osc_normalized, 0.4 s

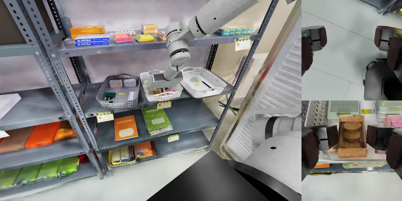R 643 -462 52, 63 -24 -74, -38 -92 -2, 56. L 451 435 -68, 28 -2 -96, 1 -100 3, 102. Base. Head -33 38. Camera 46 -33 545, 67 -42 -61, -54 -84 -1

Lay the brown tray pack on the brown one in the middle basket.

[-0.002, 0.003, -0.013, -0.001, 0.000, 0.011, -0.31, 0.000, 0.000, 0.000, 0.000, 0.000, 0.000, -1.00, 0.000, 0.000, 0.000, 0.000, 0.000]
